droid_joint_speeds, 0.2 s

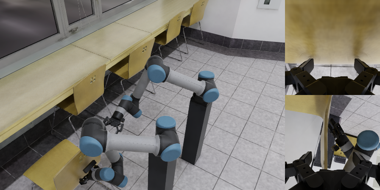R joints -145 -25 92 -206 -34 131, 392 381 -19, -12 92 -37, -95 -21 -21, 85. L joints -140 -13 119 -239 -119 27, 393 645 -196, 76 1 -65, 1 -100 1, 85. Camera -466 1230 1249, 44 -65 -62, -83 -56 0

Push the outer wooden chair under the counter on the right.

[0.00, 0.00, 0.00, 0.00, 0.00, 0.00, 0.00, -0.08, -0.02, -0.08, 0.07, 0.05, -0.06, 0.00]
